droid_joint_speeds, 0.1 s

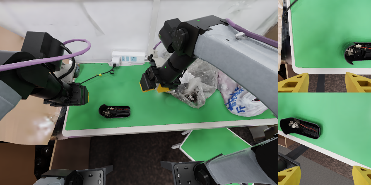R joints 19 99 85 -72 -25 9, 287 -60 162, -8 41 -91, 17 -89 -42, 59. L joints -7 75 66 -67 -2 -7, 260 206 169, 24 1 -97, 1 -100 0, 41. Camera 69 13 561, 46 -5 -89, -6 -100 3

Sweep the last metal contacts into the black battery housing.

done
